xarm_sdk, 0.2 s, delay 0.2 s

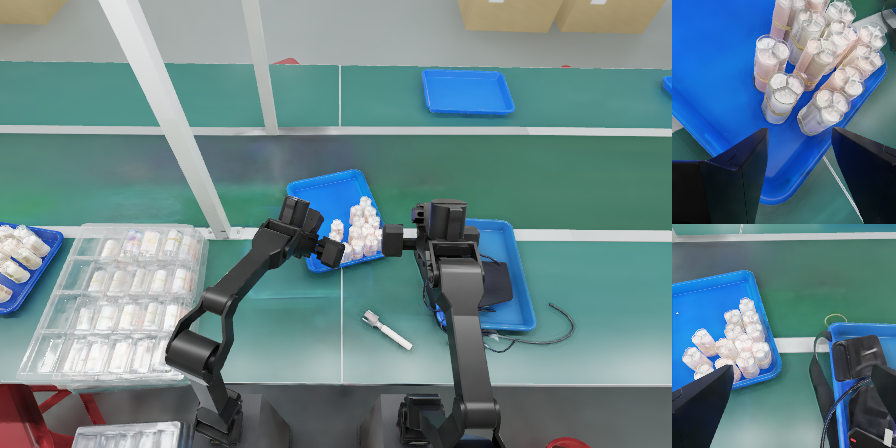R 349 -214 278, 76 -1 -65, -1 -100 0, 86. L 411 5 117, 46 -44 -77, -51 -84 18, 39. Camera -83 -22 950, 56 -1 -83, 0 -100 1
right.set_servo_cartesian([348.6, -214.1, 278.5, 179.8, -49.8, -0.6])
right.set_gripper_position(849)
left.set_servo_cartesian([411.0, 5.1, 116.9, 166.8, -37.7, -22.8])
left.set_gripper_position(385)

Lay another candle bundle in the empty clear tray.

right.set_servo_cartesian([348.6, -214.1, 278.3, 179.8, -49.8, -0.7])
right.set_gripper_position(850)
left.set_servo_cartesian([404.7, -34.2, 98.5, 180.6, -40.0, -47.7])
left.set_gripper_position(384)
